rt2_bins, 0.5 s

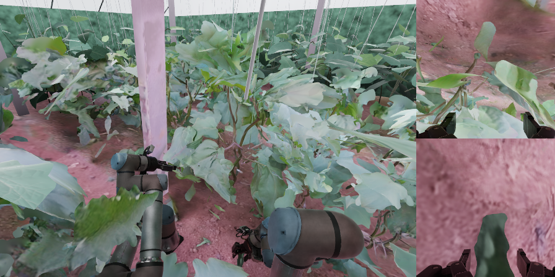R 134 -20 29, -13 40 -91, -49 77 41, 63. L 149 435 420, 86 -17 -48, 13 98 -11, 88. Camera -542 -281 1079, 74 50 -45, 56 -83 0

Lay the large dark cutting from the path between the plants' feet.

0 130 128 135 128 128 128 73 128 128 128 128 128 128 0
